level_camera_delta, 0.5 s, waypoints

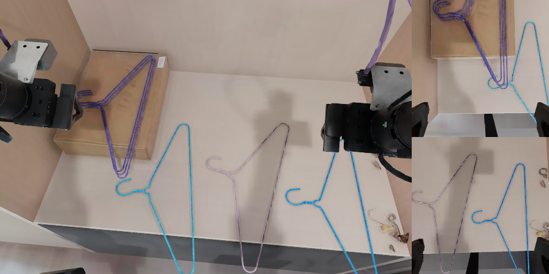R 242 375 235, 5 88 47, 99 0 -10, 90. L -266 375 285, 4 89 46, 99 1 -11, 90. Camera 705, 0 85 52, 100 0 0

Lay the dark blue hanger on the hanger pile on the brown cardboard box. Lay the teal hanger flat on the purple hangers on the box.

R510539489505493501486 L537540497499497500485
